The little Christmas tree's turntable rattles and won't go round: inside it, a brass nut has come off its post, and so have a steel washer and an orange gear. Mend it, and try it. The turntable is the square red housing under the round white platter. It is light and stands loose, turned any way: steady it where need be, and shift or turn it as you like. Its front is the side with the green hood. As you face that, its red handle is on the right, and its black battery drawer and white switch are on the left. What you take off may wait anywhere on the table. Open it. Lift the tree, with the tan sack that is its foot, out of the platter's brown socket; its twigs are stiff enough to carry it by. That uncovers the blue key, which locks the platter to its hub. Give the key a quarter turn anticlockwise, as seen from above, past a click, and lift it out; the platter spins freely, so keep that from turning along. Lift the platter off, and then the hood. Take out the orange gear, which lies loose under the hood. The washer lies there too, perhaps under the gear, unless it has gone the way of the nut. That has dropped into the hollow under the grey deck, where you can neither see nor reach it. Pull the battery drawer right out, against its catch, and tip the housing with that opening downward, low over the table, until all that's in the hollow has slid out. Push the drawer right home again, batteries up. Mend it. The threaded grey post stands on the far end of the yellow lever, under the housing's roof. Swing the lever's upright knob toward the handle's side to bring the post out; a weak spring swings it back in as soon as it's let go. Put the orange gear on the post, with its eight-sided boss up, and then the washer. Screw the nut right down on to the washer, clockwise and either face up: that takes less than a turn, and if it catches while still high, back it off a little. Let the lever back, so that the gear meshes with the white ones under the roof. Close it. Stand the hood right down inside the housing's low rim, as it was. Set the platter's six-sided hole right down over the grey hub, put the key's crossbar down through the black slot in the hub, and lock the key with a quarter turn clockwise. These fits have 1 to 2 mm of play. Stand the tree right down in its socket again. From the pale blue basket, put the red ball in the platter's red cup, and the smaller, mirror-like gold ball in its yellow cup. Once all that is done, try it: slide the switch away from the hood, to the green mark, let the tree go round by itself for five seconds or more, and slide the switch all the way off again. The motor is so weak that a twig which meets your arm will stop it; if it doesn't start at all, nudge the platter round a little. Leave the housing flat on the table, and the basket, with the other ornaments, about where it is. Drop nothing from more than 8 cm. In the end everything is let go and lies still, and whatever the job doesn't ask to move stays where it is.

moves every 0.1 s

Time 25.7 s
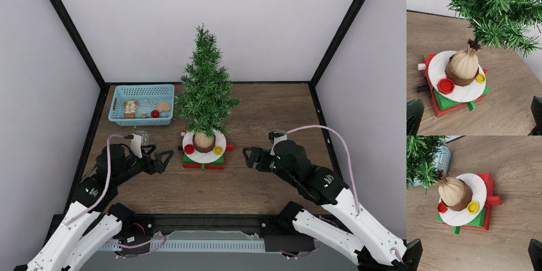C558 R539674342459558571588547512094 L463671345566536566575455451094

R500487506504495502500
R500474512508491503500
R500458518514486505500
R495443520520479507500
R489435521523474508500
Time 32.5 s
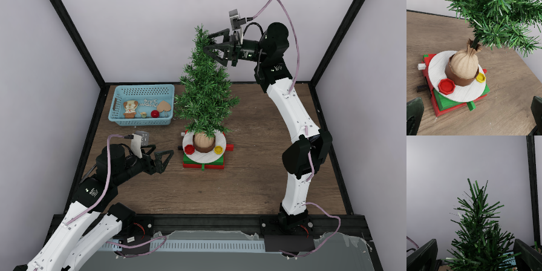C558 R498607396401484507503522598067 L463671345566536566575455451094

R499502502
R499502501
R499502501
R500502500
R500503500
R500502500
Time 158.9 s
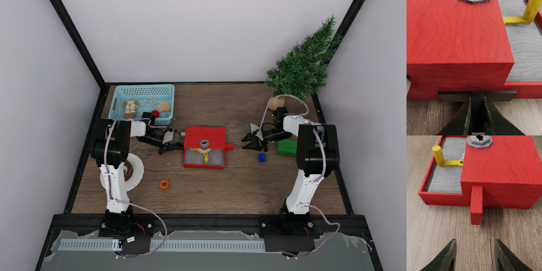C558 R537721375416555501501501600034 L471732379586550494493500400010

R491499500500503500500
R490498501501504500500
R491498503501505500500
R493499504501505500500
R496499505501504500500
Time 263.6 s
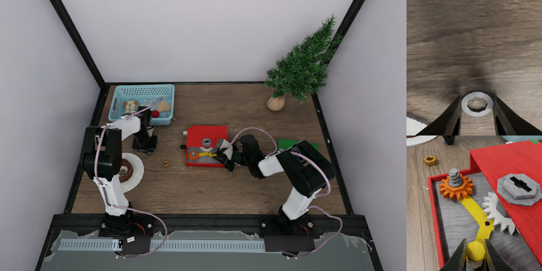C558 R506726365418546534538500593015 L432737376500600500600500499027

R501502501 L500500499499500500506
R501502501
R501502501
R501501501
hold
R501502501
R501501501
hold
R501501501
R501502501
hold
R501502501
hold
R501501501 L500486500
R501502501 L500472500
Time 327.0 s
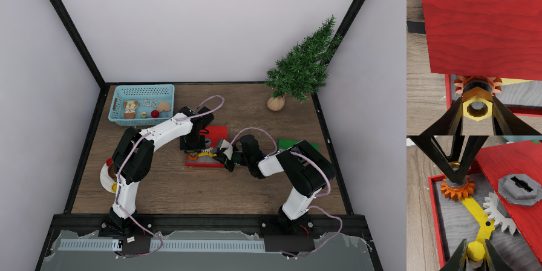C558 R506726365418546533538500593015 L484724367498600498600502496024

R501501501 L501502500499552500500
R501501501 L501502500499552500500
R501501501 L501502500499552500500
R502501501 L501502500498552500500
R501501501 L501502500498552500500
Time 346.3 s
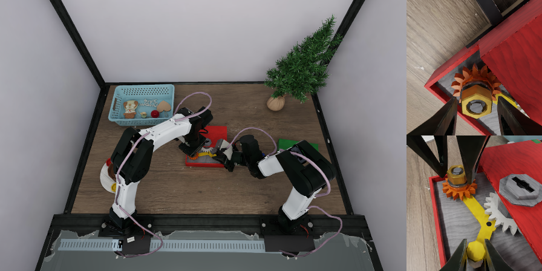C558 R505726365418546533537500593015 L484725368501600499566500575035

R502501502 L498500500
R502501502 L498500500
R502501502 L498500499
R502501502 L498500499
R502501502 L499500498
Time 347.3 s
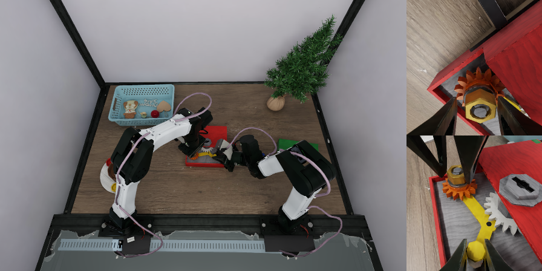C558 R505726365418546533537500593015 L483726368500600499566501575035

R502501502 L501498500
R502501502 L501498500500500500495
R502501502 L501498500500501500495
R502501502 L500498501500500500494
R502501502 L501498502500500499494
R502501502 L501498501500500499494
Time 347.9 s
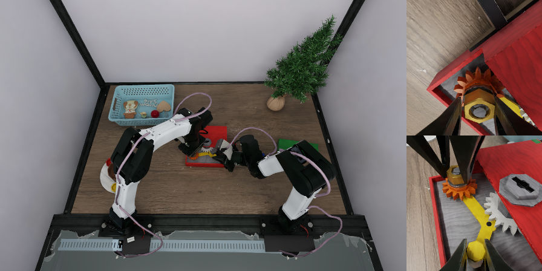C558 R505726365418546533537500593015 L484726368500600499566501575026

R502501502 L501498501500501499494
R502501502 L501498500500501500494
R502501502 L500498499500501500494
R502501502 L500498499500500500495
R502501502 L500498500500500500495
R502501502 L500498500500500500507
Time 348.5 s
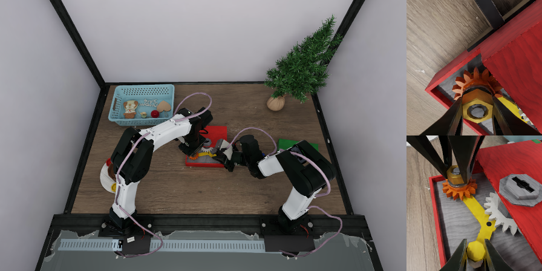C558 R505726365418546533537500593015 L484726368500600500566500575024

R502501502
R502501502
R502501502
R502501502
R502501502
R502501502
R502501502
R502501502
R502501502
R502501502
R502501502
R502501502
R502501502 L500499500500507500500
R502501502 L500499500500513500500
R502501502 L501500500500526500500
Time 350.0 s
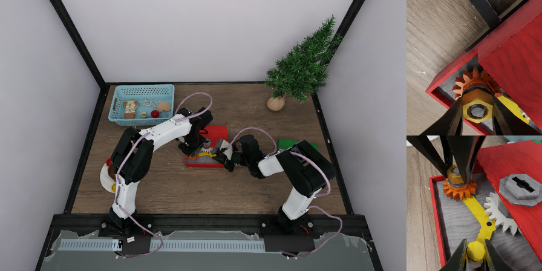C558 R505726365417546533537500593015 L484726368500600499571501571024

R502501503 L501500500500535500500
R502501503 L501500500500543500500
R502501503 L501501501500547500500
R502501503 L501501501501549500500
R503501503 L501501501501550500500
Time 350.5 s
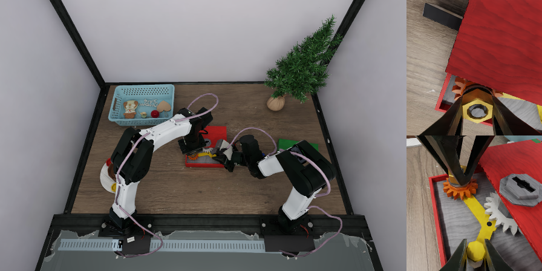C558 R505726364417546532536500593015 L484726367499600499595501530024

R503501504 L501502502501550500500
R503502504 L501502502501550499500
R503502504 L501502503501551499500
R503502504 L501503502501551499500
R503502504501503499500 L502503501501552499500
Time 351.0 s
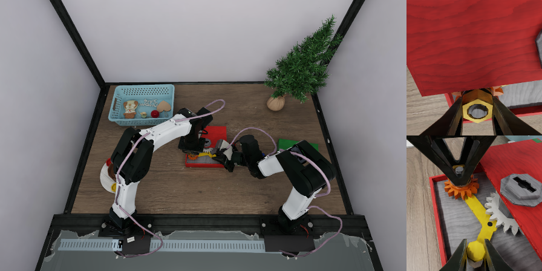C558 R505726364417546531536501593015 L484726367499600499597501475024

R503501505501503499500 L502503501501552499500
R503501505501503499500 L502504501501547499500
R504501507501504499500 L502504499500541499500
R504500507501504500500 L501504497499530500500
R504499507501504500500 L501504495499522500500
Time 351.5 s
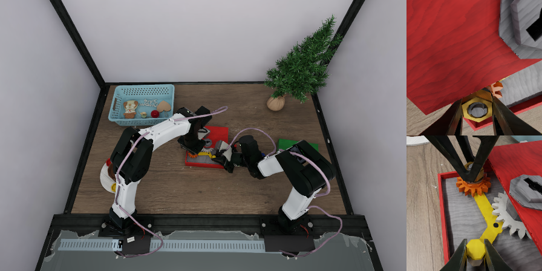C558 R505727363417546530534501594015 L484725370500600502580501440025

R504499507501504500500 L501504493498516500500
R503499507501504500500 L500504492498513500500
R503499506501504500500 L500504491497511500500
R503499507501504500500 L500504491497510501500
R503499506501504500500 L499504490497508501500
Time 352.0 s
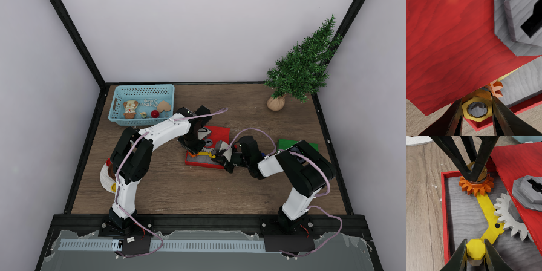C558 R505727363417546530534501594015 L484725370501600503576501435025

R502499507501504500500 L498504490497507501500
R502498507501504500500 L498504490497505501500
R502498507501504500500 L498504490497503501500
R503498507501504500500 L498503491496502501500
R503498507501504500500 L498503491496501502500
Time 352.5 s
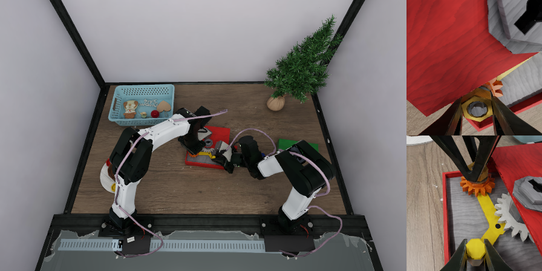C558 R504727363417546530534501594015 L484726370501600504572502431025

R503498508501504500500 L498503491496500502500
R503498508501504500500 L498503491496500502514
R503498508501504500500 L498503492496500502510
R503498508501504500500 L499502493497498501506
R502498507501503500500 L504502507502493497500
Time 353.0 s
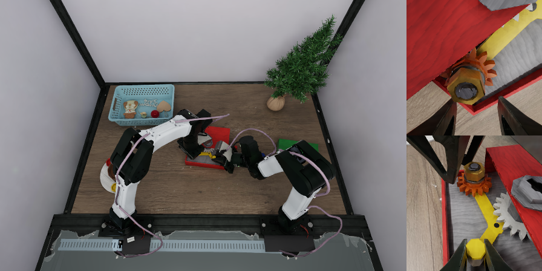C558 R505727363417547530534501594015 L482726364495600496567500426035

R502497507501503500500 L507502512503492495500
R502497507501503500500 L508501518506493495500
R502498507501503500500 L507500521508493496500
R502498507501503500500 L506500520508495497500
R502498506501503500500 L505500518507497497500
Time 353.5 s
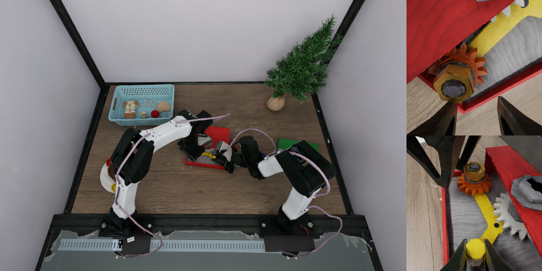C558 R505727363417547530534501594015 L483726363497600494571498429035

R501498506501503500500 L505500517506498497500
R501498506501503500500 L505500516506499497500
R501497506 L506500513506500498500
R501498506 L506500510505501498500
R501497506 L505500507503501499500
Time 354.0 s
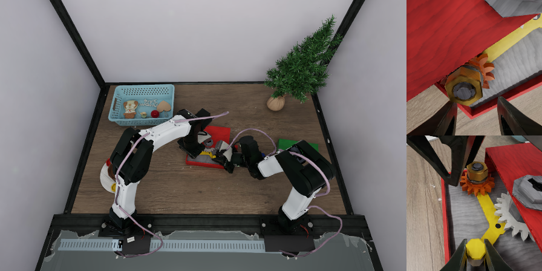C558 R505727363417547531536502593015 L483726366499600498572500431035

R501497505 L505500504
R501497505 L504500501
R501497505 L503500499
R501497504 L503500499
R501497504
R501497504
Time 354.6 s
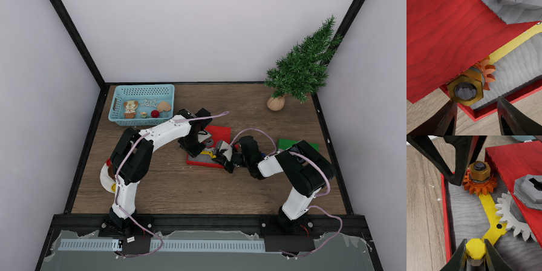C558 R505727363417547531536502593015 L484726367499600500572501431035

R501497504
R500497504
R500497504 L499502498
R500497504 L499501498
R500497504 L499501498
R500497504 L499489497
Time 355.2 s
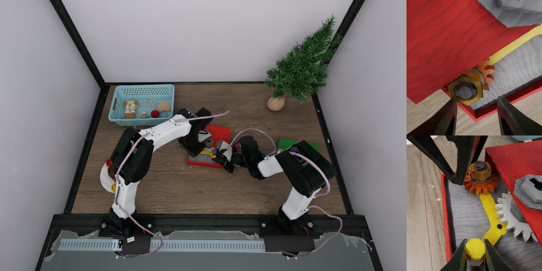C558 R505727363417547531536502593015 L484726368499600501572501431035

R500497504 L499476497
R500497504 L499470497499501499500
R500497504 L496470496
R500497504 L488477490499503498500
R500497504 L480480486500505496500
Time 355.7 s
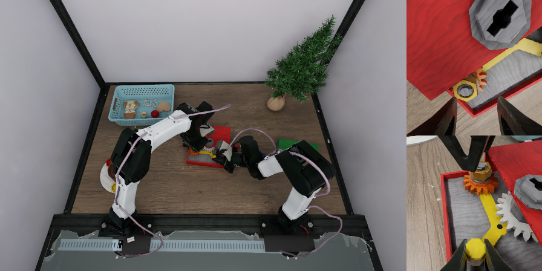C558 R505728363417547531537502593015 L487719370504600503571499429035

R500497504 L475482486503507491500
R500497504 L471484488506508486500
R498499502502506500500 L472488492508510482500
R497501500502512500500 L476492494510512480500
R496502499502516500500 L480494496511514479500
